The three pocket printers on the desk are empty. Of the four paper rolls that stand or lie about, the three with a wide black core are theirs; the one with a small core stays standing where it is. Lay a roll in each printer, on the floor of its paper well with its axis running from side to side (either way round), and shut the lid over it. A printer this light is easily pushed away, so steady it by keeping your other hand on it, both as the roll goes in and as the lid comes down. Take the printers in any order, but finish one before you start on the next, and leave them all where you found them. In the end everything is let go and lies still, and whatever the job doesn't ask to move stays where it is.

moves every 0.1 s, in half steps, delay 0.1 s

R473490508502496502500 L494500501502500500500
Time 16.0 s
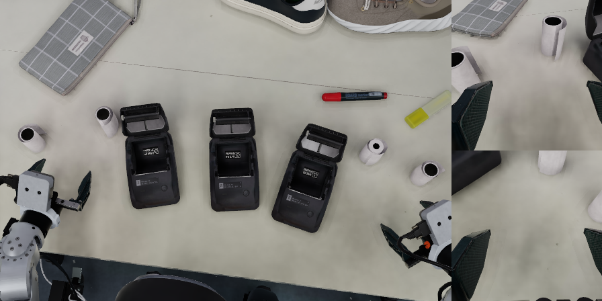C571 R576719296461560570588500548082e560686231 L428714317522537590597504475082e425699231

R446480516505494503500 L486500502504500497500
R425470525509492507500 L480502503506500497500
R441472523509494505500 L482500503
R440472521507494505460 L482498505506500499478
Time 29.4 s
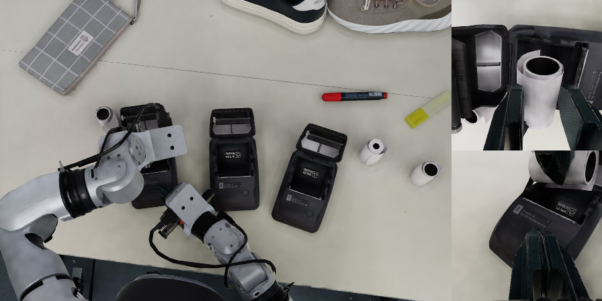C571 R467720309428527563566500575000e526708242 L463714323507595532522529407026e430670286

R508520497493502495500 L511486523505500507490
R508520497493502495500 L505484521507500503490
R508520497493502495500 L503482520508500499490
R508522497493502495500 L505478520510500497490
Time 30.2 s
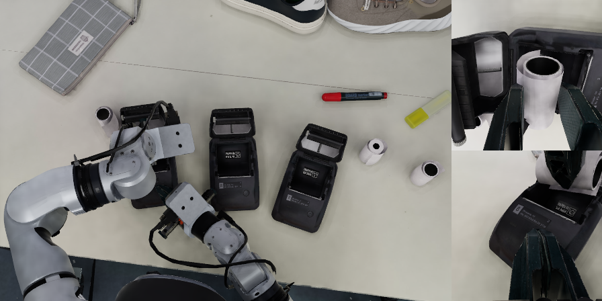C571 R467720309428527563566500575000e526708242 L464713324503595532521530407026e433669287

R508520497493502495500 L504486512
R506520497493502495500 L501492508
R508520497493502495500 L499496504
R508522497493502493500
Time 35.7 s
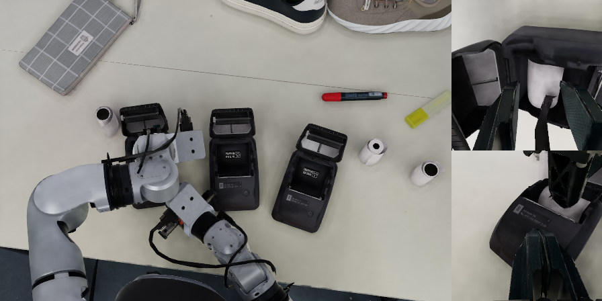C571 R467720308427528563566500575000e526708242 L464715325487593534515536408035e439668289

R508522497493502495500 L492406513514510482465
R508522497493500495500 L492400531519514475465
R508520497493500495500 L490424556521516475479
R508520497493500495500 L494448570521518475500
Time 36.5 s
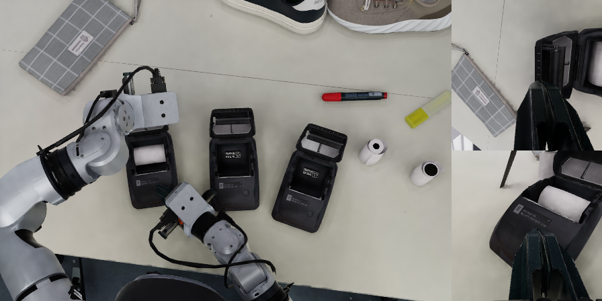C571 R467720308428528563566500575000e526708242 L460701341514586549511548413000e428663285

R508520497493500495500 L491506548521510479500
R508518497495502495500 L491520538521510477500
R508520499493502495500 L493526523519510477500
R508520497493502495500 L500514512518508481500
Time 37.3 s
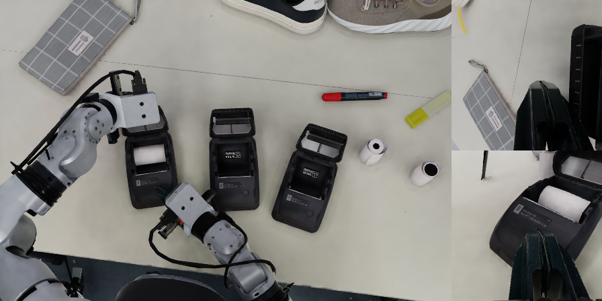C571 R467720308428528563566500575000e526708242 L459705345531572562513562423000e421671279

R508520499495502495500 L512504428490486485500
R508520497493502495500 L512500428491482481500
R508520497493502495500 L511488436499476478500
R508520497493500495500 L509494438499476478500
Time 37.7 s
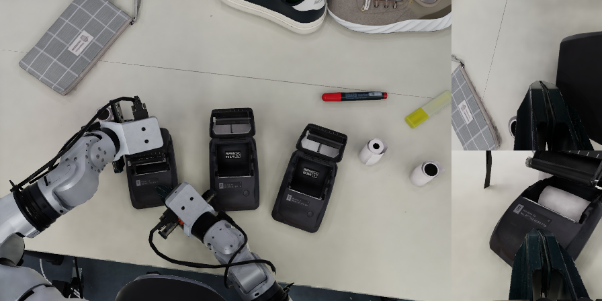C571 R467720308427528563566500575000e526708242 L461709332532574559525554419000e418673274

R508522497493502495500 L506494461502482486500
R508520497493502495500 L506498471502484486500
R508520497493502495500 L502504473502484486500
R508522497493502495500 L502512469500484486500
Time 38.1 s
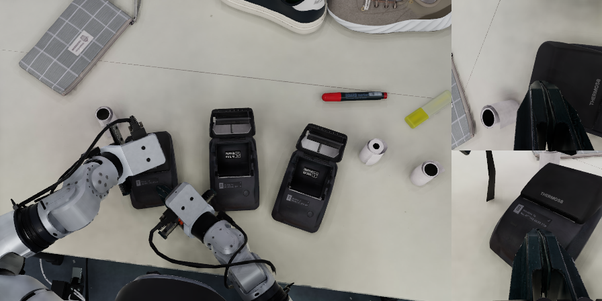C571 R467720308427528563566500575000e526708242 L462711324532573561539548421000e417678270

R508522497493500495500 L502500486503490492500
R508522499493502495500 L501500492501490492500
R508520497493502495500 L499506492501488492500
R508520497495502495500 L500510488499488490500
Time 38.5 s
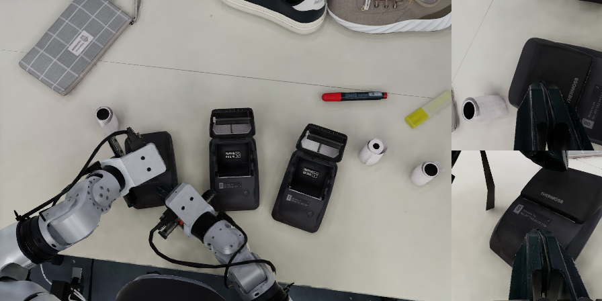C571 R467720308427528563566500575000e526708242 L463713321532571563546546424000e417682268

R508520497495500495500 L499508490501490492500
R508520497493502495500 L497502494501492494500
R508518497493500495500 L499506496
R508520497493502495500 L499510496e493494497
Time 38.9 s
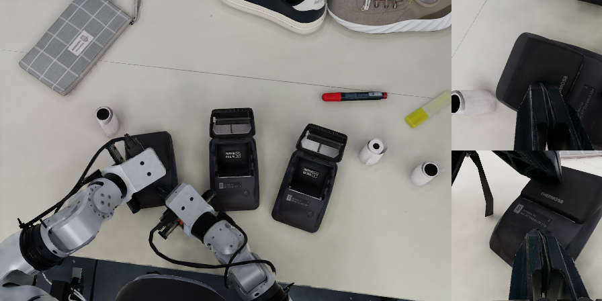C571 R467720308427528563566500576000e526709242 L463714320532570564552544426000e418685266

R508520497493502495500 L499514496e491492495
R508520497493502495500 L497514494
R508522497493502495500 L497514492
R508522497493502495500 L495512493494500503500
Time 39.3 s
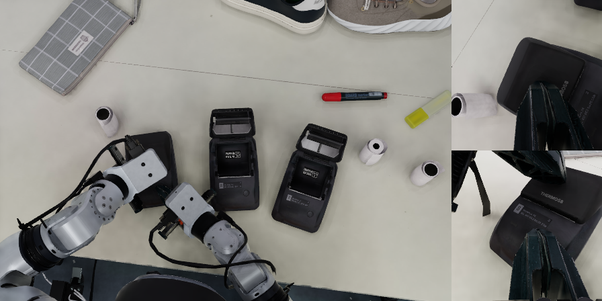C571 R467720308427528563566500576000e526709242 L464714320533567566552546428000e417685265

R508522499493502495500 L495512493494500503500
R508520497493502495500 L493514493494500503500
R508520497493502495500 L493512493494500503500
R508520497493502495500 L493512493494500503500
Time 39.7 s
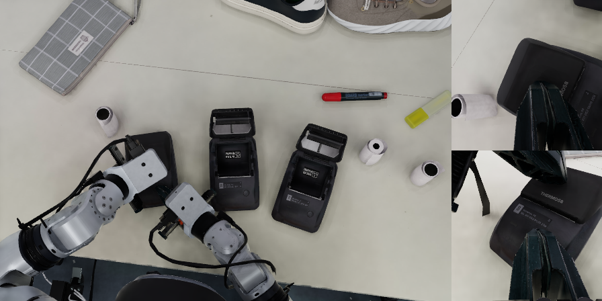C571 R467720308427528563566500576000e526709242 L464714320534567566552546428000e417685265

R508522499493502495500 L493512493494498503500
R508522499493502495500 L495510493
R508522497493502495500 L495510493
R508520497493502495500 L495510493
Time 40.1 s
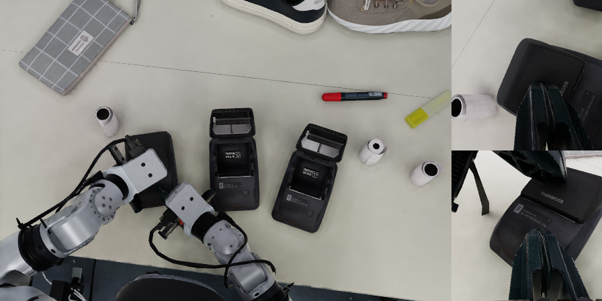C571 R467720308427528563566500576000e526708242 L464714320534567566552546428000e417684266

R508520497493502495500 L493510495
R508520499493502495500 L493510495
R508522499493502495500 L495510495
R508522499493502495500 L495510493
R508520497493502495500 L495510493
R508520497493502495500 L495510493
R507494495493502495500 L493484491
R507470493493502495500 L492458489
R534460495495506497500 L479446509502496488500
R553448503504510501500 L471436538514494472500
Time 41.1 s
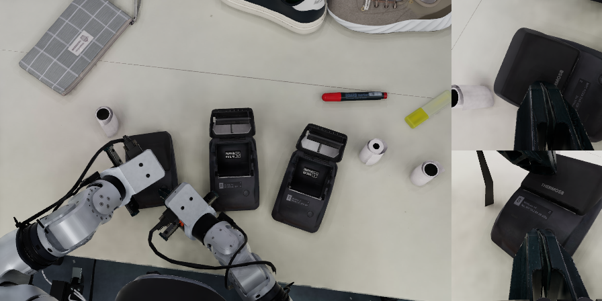C571 R472719307432536564568500573000e528708241 L461711319533571563554540426000e415683264

R561448503507510507500 L457446555519490461540
R561456503507510507500 L456446563522490456540
R561462503507512507500 L448452562526488458540
R559466502507512505500 L444456559527488460530
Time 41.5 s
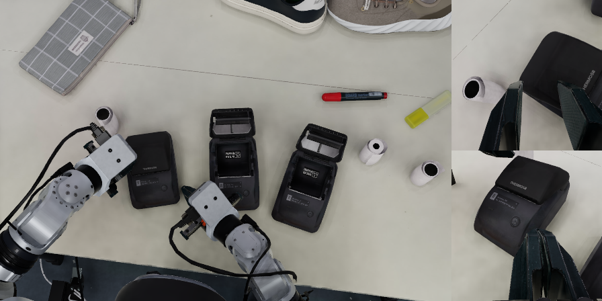C571 R484715307437536569574501567000e532708237 L453708326544558569568528432048e413683257

R557470502507512505500 L441468551527488462517
R555474500509512505500 L442476545525488462507
R555478500509512505500 L443490538525488462500
R555476500509512505500 L446498532525490462500
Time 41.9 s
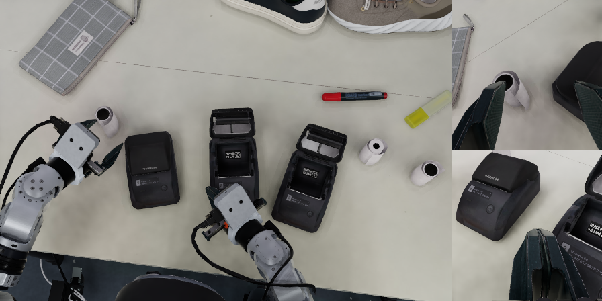C571 R493715306442536573579501562000e535707233 L445708332550542576577518439059e414687253

R551474503511512505500 L457512524521490465500
R543476502511510505500 L468514519520490471500
R535478501510508503500 L480514513517492477500
R519478503508504503500 L487498510514496488500
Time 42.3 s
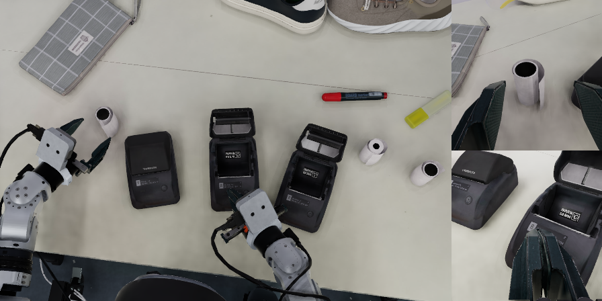C571 R502715305448536578584501555000e536706228 L439714334552525582584505446059e418694251

R513478504508502503500 L491496509513496490500
R512480502508502503500 L495496509511496490500
R514482500508502503500 L497500508511496490500
R512480502508502503500 L497498507511498490500
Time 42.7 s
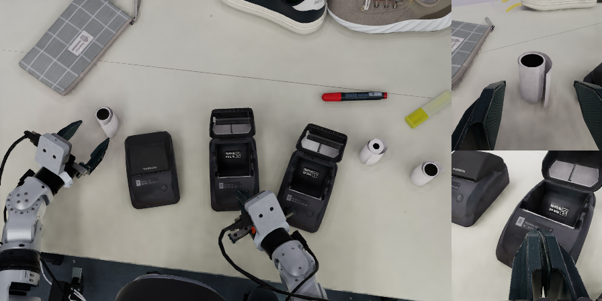C571 R504715305450536579585501553000e537706227 L438717335551521583585501448059e421696252

R512478502508502503500 L499498506513498490500
R512480502508502503500 L497498507511498490500
R512482500508502503500 L497496507511496492500
R505480503508500503500 L499490506510498497500
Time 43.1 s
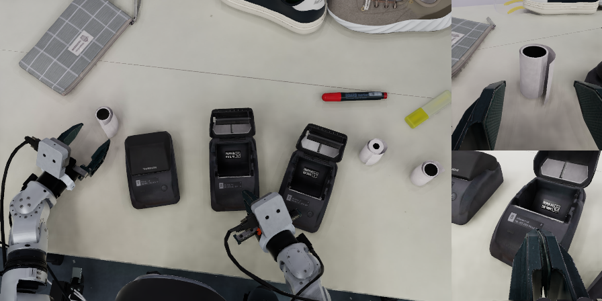C571 R507715305452535580586501551000e537706226 L438719335551516585586497449059e423698253

R501480504507498503500 L501486506508500499500
R499482504506498501500 L501482508508500501500
R499482504506498501500 L501482508508500501500
R497482505508498501500 L501482506508500501500
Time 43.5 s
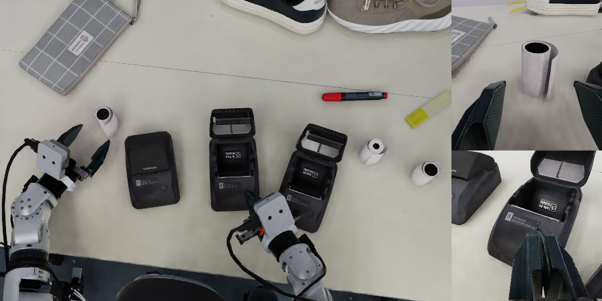C571 R507715305452535580586501551000e537706225 L438719335550515585586497449059e424698253

R497482505508498501500 L503482506506500499500
R496484503508498501500 L503486504
R498490502 L503490504
R500494500 L500496502
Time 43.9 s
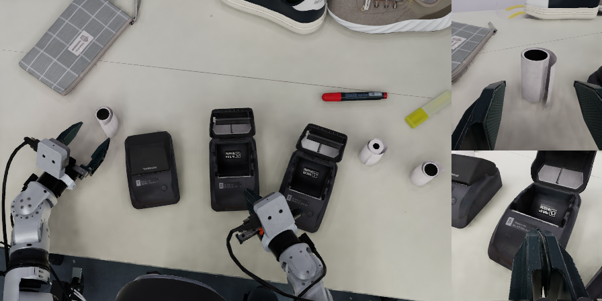C571 R507713305451532581586500551000e538705225 L438718335551513585586498449059e424698253

hold
hold
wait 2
R495520505 L508504513
R491534509 L513510522
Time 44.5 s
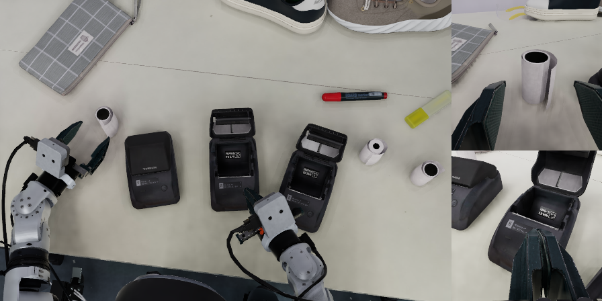C571 R507713305451531581586500552000e537706225 L438717336551512585586498449059e424698254

R490538512 L513516522
R495532507 L515524518
R496524503 L514520516
R498520500 L514518516
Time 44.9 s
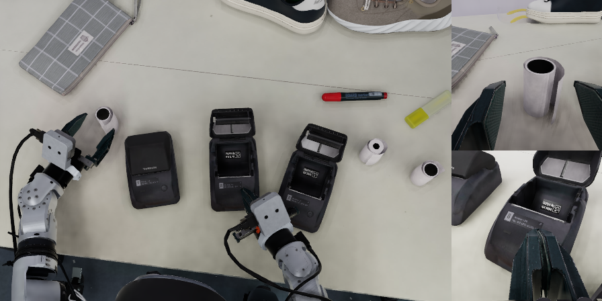C571 R506718307451532581586500552000e537706225 L441718341550511586587498450059e426698258

R498516500 L509516509
R500514498 L511514508
R499516496 L511514508
R499518496 L511512508
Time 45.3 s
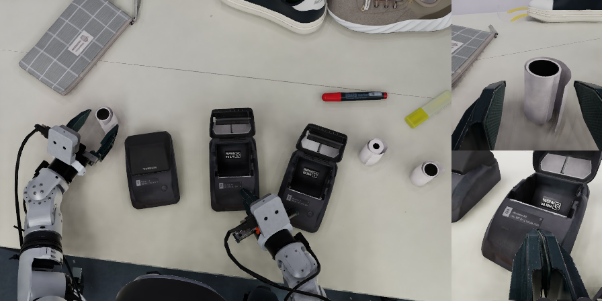C571 R506719307451530582586499552000e536706224 L442720343550511586587498450059e428698261

R501524496 L509512505
R503528493494502501500 L508510503
R503528493492502499500 L508508503500502502460
R501528494490502499500 L508506501500502502460
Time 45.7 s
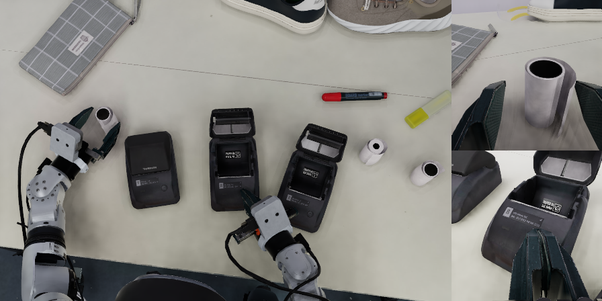C571 R506719307450527582585499552000e536706224 L442721344549511586587498451037e429698263

R501528494490500497500 L508506499498504502460
R501526494490500497500 L508506499498504500473
R503526493488502498500 L506506499498502500474
R503526493488502498500 L506506499498502500474
